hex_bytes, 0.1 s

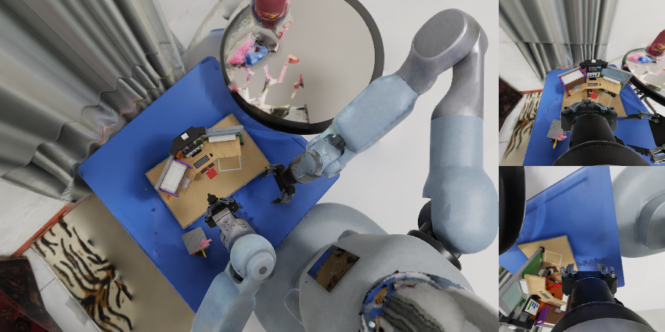R 56 1192 111, -45 87 -20, 42 1 -91, 76. L -108 1092 88, -40 76 52, 81 3 58, 0. Camera 1304, 0 99 15, 100 0 0

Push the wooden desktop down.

7ED80D80380080080040B84F82885A81A7E07E5FFF
